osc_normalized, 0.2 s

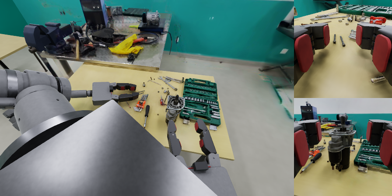R 430 130 202, 66 75 4, 75 -66 -1, 106. L 512 562 40, 85 -48 -21, -50 -87 -5, 66. Base. Head 46 48. Camera 118 44 690, 47 48 -75, 71 -70 0

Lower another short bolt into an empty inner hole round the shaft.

[0.000, 0.000, 0.000, 0.000, 0.000, 0.000, -0.99, 0.013, -0.007, -0.014, 0.000, 0.000, 0.000, -0.11, 0.000, 0.000, 0.000, 0.000, 0.000]
